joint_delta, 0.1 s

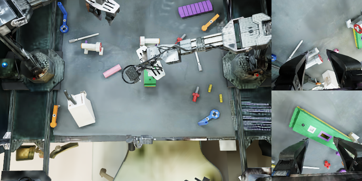R joints 2 22 3 -5 66 -28, 1 -37 51, 8 -3 -100, 84 54 5, 62. L joints 37 6 11 -11 74 -17, 187 162 132, -18 -8 -98, -53 -83 17, 44. Camera -291 28 1039, 18 1 -98, -1 -100 -1

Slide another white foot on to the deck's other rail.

R490489490501504605501 L513484541475482408499
